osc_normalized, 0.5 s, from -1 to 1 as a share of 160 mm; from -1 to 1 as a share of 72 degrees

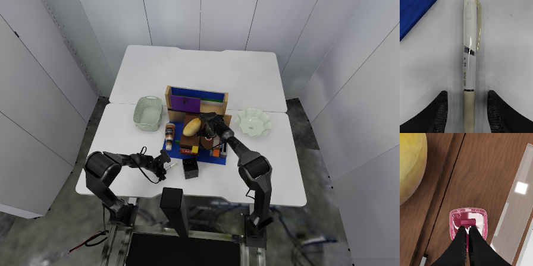R 392 -64 156, 30 9 -95, 29 -96 1, 0. L 227 168 16, 19 -20 -96, -76 -65 -1, 35. Camera -158 -44 1065, 52 3 -85, 9 -100 3

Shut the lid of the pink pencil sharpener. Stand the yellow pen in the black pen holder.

[-0.005, 0.002, -0.013, 0.000, 0.000, 0.000, 1.00, 0.000, -0.001, 0.002, 0.000, 0.002, 0.004, 1.00]
